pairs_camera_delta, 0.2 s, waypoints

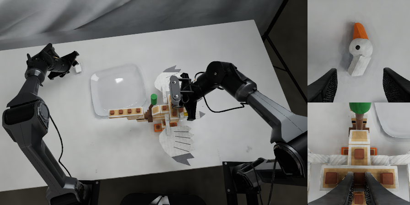R 76 6 719, -47 38 79, -8 -91 40, 13. L -378 -165 937, 10 -11 99, 76 -63 -15, 52. Camera 840, -6 -40 -92

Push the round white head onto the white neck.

R: position x=+0 y=-2 z=-2 rotation rx=+0.4 ry=-0.4 rz=+0.2 grip=-13 | L: position x=-6 y=-8 z=-5 rotation rx=+1.3 ry=-1.2 rz=-0.2 grip=+1
